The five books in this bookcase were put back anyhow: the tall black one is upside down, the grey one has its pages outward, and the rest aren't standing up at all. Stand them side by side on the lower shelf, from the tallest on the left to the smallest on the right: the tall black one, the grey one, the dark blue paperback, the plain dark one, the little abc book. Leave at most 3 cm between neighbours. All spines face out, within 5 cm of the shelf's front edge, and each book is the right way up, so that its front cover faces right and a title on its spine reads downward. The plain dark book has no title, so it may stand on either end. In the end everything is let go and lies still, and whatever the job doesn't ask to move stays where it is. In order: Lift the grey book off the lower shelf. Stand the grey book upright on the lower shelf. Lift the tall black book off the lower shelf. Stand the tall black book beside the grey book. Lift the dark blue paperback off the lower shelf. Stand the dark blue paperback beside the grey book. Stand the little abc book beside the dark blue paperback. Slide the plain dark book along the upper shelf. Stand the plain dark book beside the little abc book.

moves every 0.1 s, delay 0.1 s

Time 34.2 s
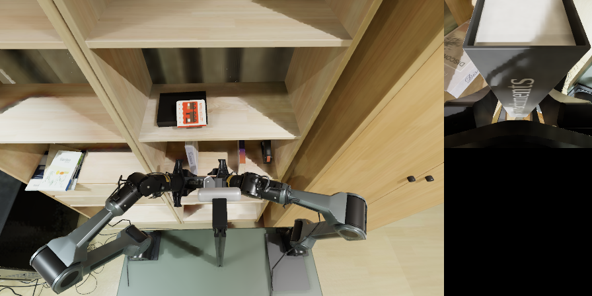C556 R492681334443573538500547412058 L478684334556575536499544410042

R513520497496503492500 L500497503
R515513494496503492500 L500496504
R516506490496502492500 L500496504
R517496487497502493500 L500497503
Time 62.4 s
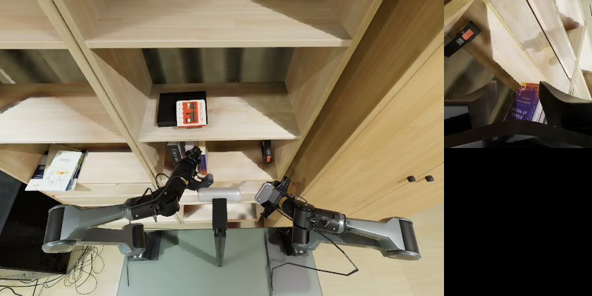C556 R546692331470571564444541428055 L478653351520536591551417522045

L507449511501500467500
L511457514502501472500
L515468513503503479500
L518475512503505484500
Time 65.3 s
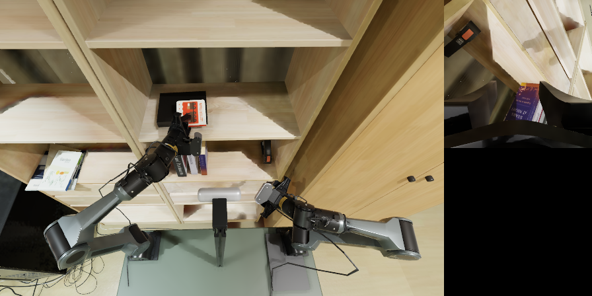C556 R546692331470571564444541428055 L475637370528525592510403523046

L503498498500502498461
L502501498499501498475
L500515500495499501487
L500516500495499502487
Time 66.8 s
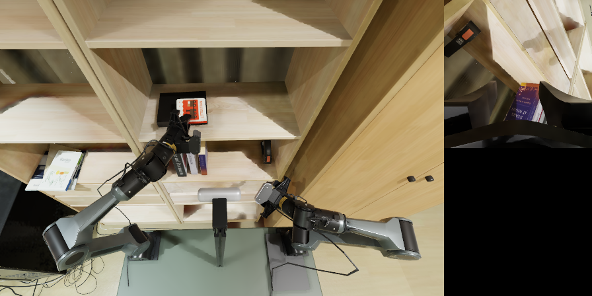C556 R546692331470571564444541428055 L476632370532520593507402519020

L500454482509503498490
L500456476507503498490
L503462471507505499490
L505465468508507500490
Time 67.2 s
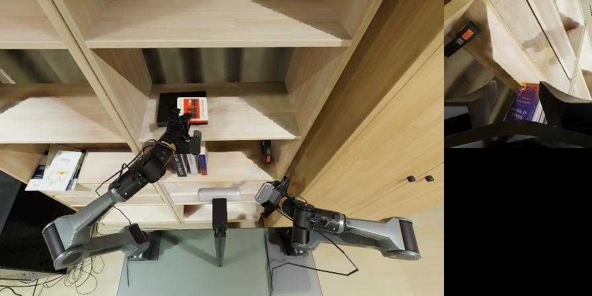C556 R546692331470571564444541428055 L477626366533520592510402518019

L508469466508509501490
L510472466509510501490
L512475464510511503490
L514479462511512504490
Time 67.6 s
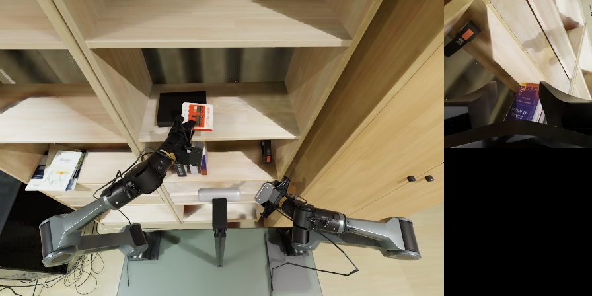C556 R546692331470571564444541428055 L482624355542521589515402515019

L518489459511514509490
L522498458510514512490
L524511463510512516490
L524521468511510519490
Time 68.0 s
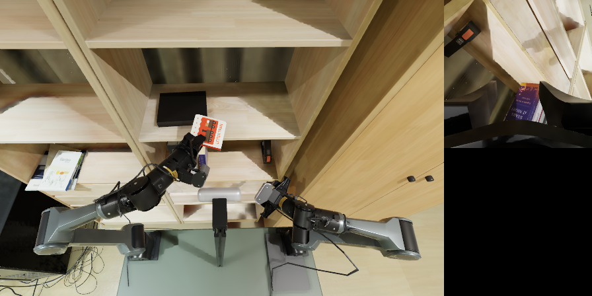C556 R546692331470571564444541428055 L490626341553522582529405507019

L523531478512506522490
L524537486512504524490
L522543497512501525490
L520545505513499525490
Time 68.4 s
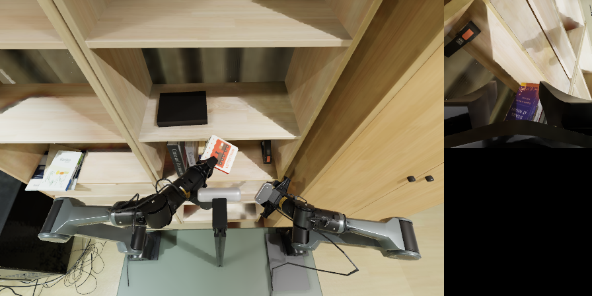C556 R546692331470571564444541428055 L499641332553533578554416499019

L516542516514497524490
L512539525514495524490
L509535535515494524490
L507534541516493524490
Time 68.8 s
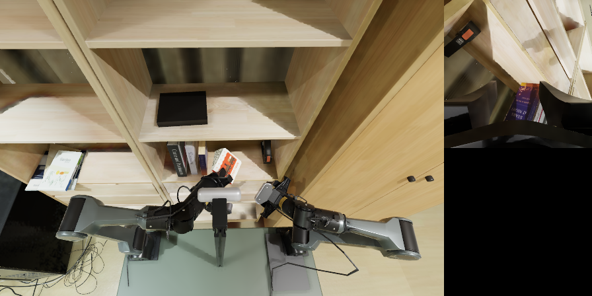C556 R546692331470571564444541428055 L504662336541542581577436495019

L505532545516494524490
L503531548516493524490
L500527549517494524490
L498525550517494523490
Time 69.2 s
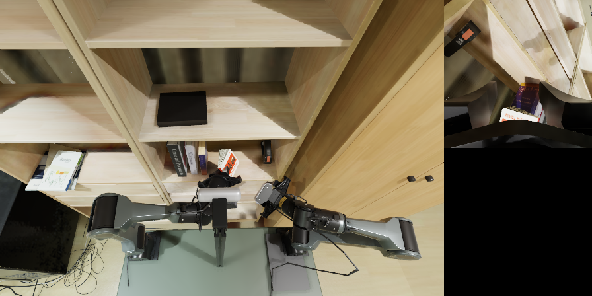C556 R546692331470571564444541428055 L507680348524545586592462494019

L496519547517495521490
L494513545516495519490
L494502539516496515490
L495494534515497511490
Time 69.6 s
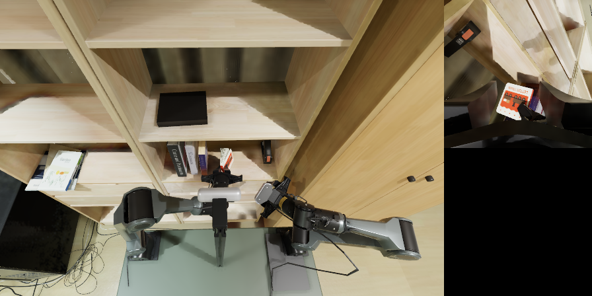C556 R546692331470571564444541428055 L506698361510543590599489494019

L496483527514497507490
L496477522514497504490
L496470516513497501490
L495465513513497499490
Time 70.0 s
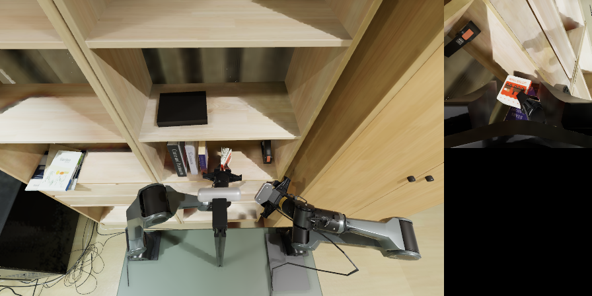C556 R546692331470571564444541428055 L506705366507542591600500493019

L495462511512496497490
L495462511512496497490
L494462511512496497490
L494463510512496497490
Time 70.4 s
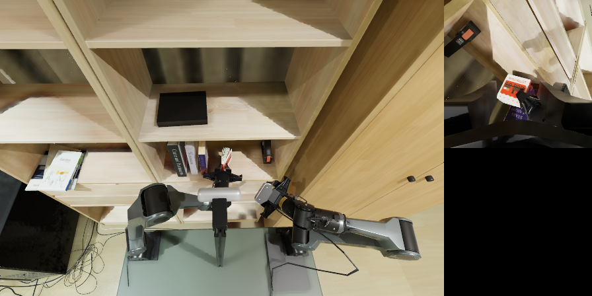C556 R546692331470571564444541428055 L507705367507541591600501492019

L493466509511496498490
L492473507509496498490
L493482505506496499490
L495491503503497500490
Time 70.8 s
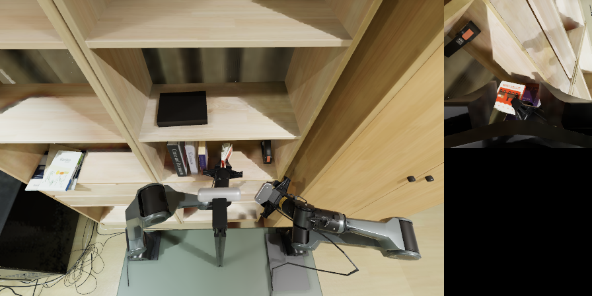C556 R546692331470571564444541428055 L506698369507534594600500493019

L497496501
hold
hold
hold
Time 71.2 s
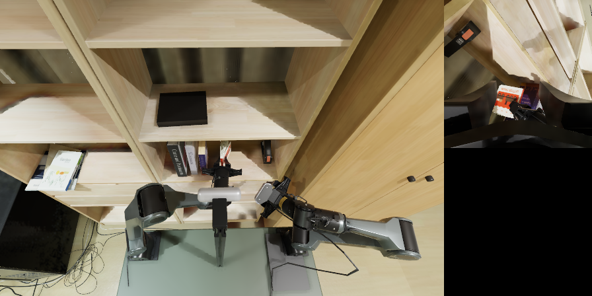C556 R546692331470571564444541428055 L505696370505532595600499495019

L500502499
hold
hold
hold
hold
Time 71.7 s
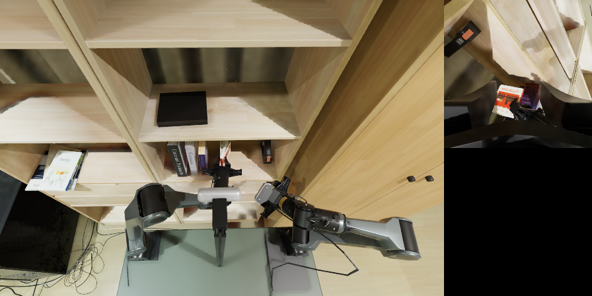C556 R546692331470571564444541428055 L505696370504532595600500495019

L502508501498499500490
L504515502495497500490
L505526503492495500490
L503535503490494501490
L501536502492496501490
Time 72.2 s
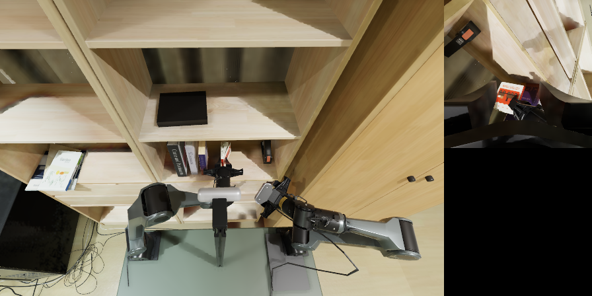C556 R546692331470571564444541428055 L506700370501536593600499500019

L501534502493497501490
L501527501496499500490
L502522501497499499490
L501519500
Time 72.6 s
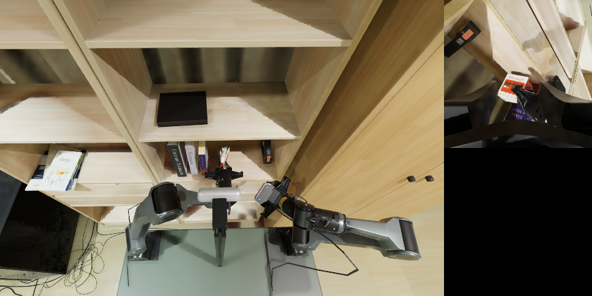C556 R546692331470571564444541428055 L505709370496541591600502504019

L501517500
L501516501
L501516500
L500513500499501499509
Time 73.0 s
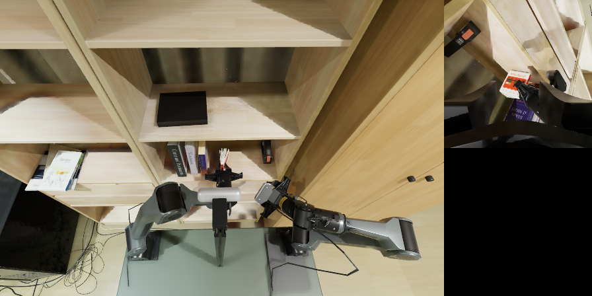C556 R546692331470571564444541428055 L505713371495541591600501505019

L499510500
L498508500
L498507499
L498507499
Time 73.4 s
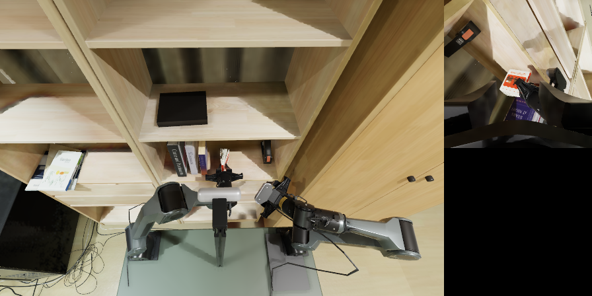C556 R546692331470571564444541428055 L506714371496541591600500505019

L499506500499501501515
L499506500499501501515
L499506500499501501509
L500503500
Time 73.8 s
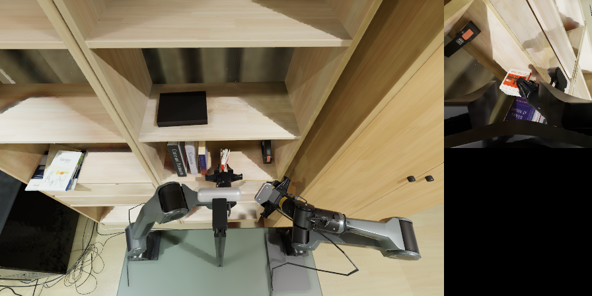C556 R546692331470571564444541428055 L506715371497541591600500503033

hold
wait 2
L500498492
L500496485
L500492475
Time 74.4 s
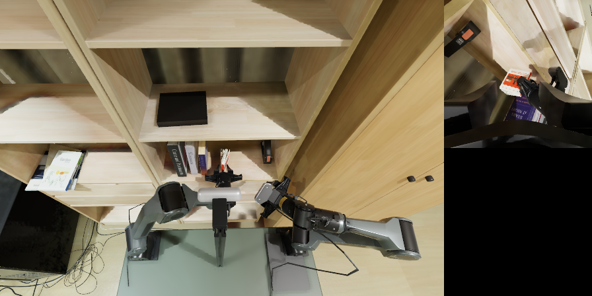C556 R546692331470571564444541428055 L506716370497542591600501503034

L500487467
L499473462499497493500
L499462460498495487500
L497448466495492476500
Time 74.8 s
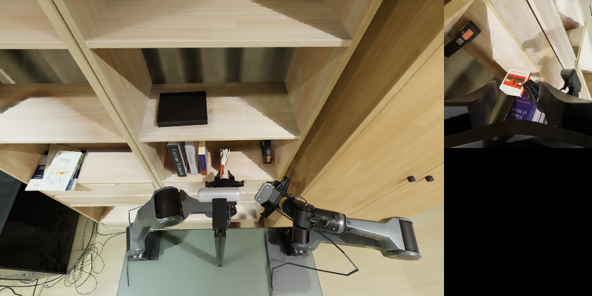C556 R546692331470571564444541428055 L507712360499543590600497503034

L496440472494490468500
L494435479492489461518
L496433484491489458518
L497431487491490456510
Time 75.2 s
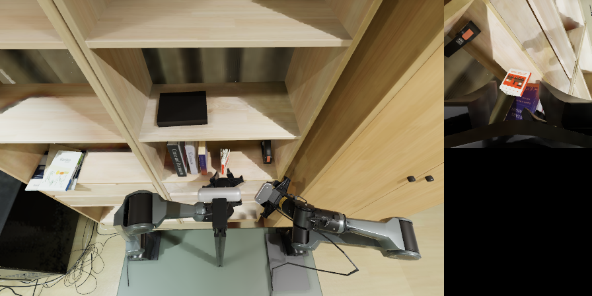C556 R546692331470571564444541428055 L505692352504547588592463515047

L499430489491491455500
L498430492490491455500
L499430495490492454500
L497430501491492455500
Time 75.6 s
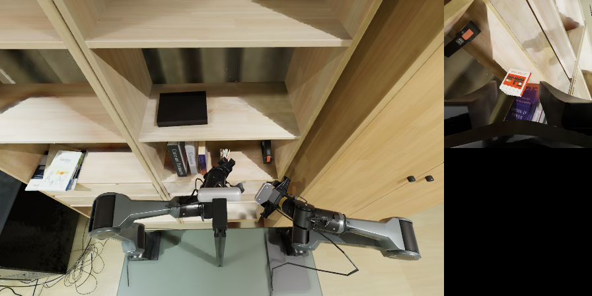C556 R546692331470571564444541428055 L502669349516550585561427531052

L497430506492491455500
L497430515492489455500
L497430522493488455500
L497434533494486454500
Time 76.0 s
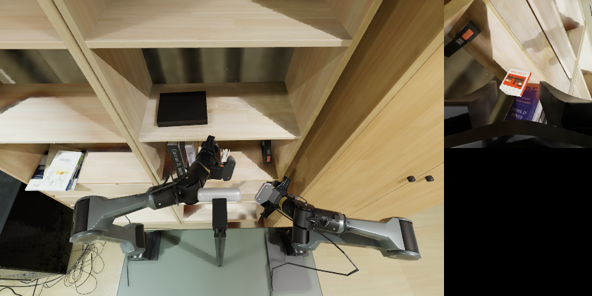C556 R546692331470571564444541428055 L495648352522548585515413546052

L497437542495484454500
L496445553495482455500
L499453561496482457500
L499463567498483459500
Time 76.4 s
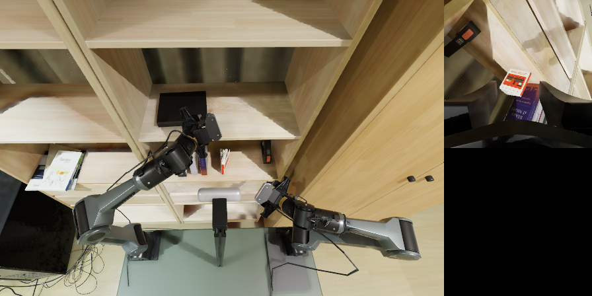C556 R546692331470571564444541428055 L486630366517546587461422549052

L498468569500484460500
L496471570502486460500
L496470570504487460500
L494471570506488460500
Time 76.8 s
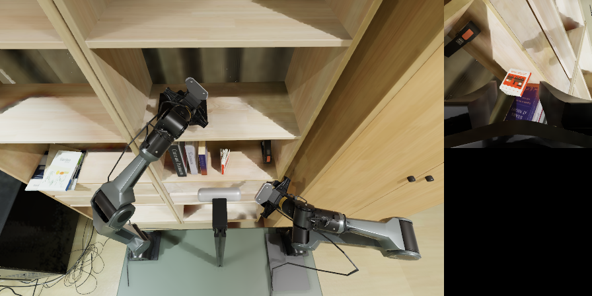C556 R546692331470571564444541428055 L477627388507550586423448536052

L492471569508488460500
L491475562509490463500
L492477555509492466500
L496479544510495472500
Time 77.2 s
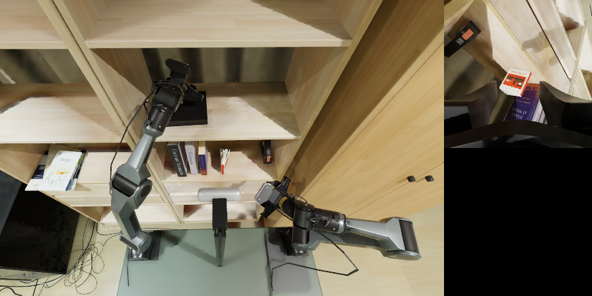C556 R546692331470571564444541428055 L468629408504551586403480516052

L499478536511497476500
L504475526512500481500
L507471519513501484500
L510467512514503488500
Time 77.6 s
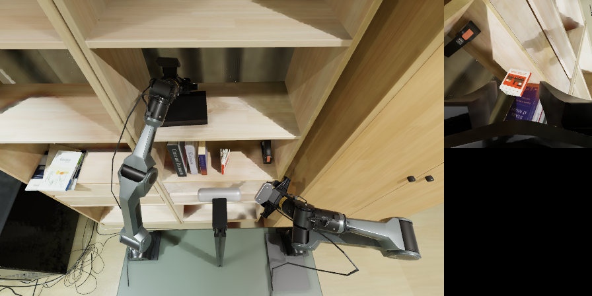C556 R546692331470571564444541428055 L462634418503554584400498505052

L512463508515505491500
L513461506516506493500
L514461505516506493500
L514461505516506494500
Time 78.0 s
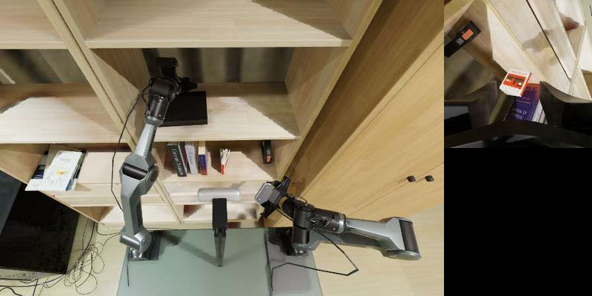C556 R546692331470571564444541428055 L462635420503555583400502503052

L514461505516506494500
L512462506516505494500
L510468506514504496500
L508474505512503497500
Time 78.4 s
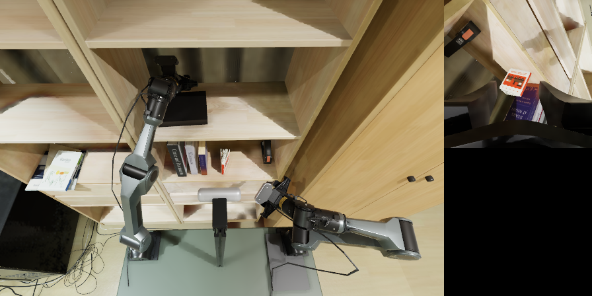C556 R546692331470571564444541428055 L464632420507551586400505505052

L506480504509503498500
L505486503507502498500
L504493502504501499500
L502497502
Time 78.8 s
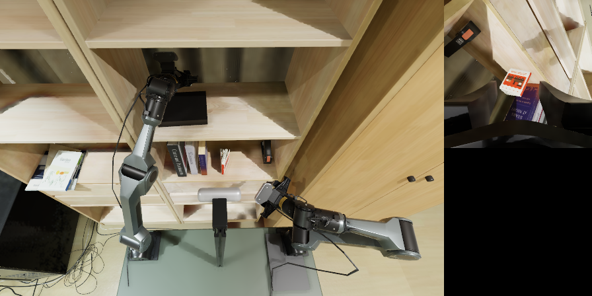C556 R546692331470571564444541428055 L465626421510543590401507507052

L501502501
L500503501
L501503501
hold
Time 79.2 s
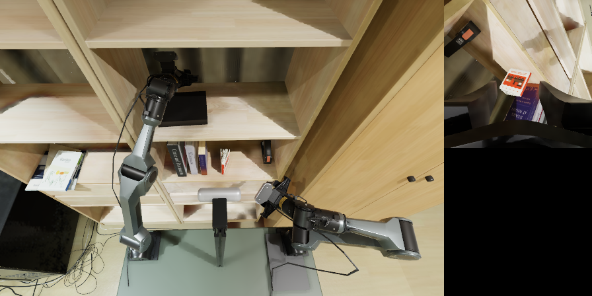C556 R546692331470571564444541428055 L465626421510542590401507508052

hold
hold
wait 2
L500511500495500500500
L500520500492501499500
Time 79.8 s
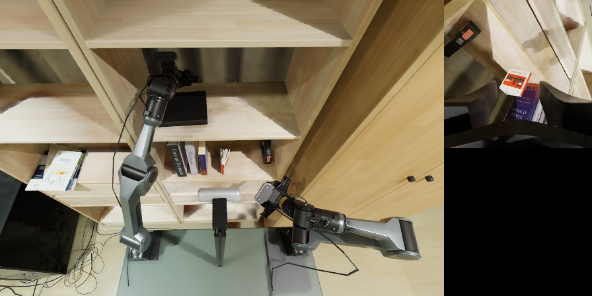C556 R546692331470571564444541428055 L465626421510542590401507508052

L500528499488501498500
L500533498486501497500
L499533497486501498500
L498531497487501498500
